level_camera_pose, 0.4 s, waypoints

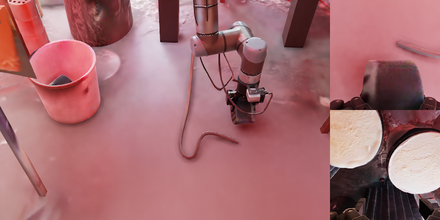R 709 46 1810, 5 89 46, -99 0 11, 87. L 278 1105 933, 0 100 1, -100 0 -7, 75. Camera 1205, -2 76 64, 100 2 0
R677511702505589546401500511087 L569776483500600501400500493075

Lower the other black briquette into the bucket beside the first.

R677511702505589546401500511088 L534761469500600503408498538035
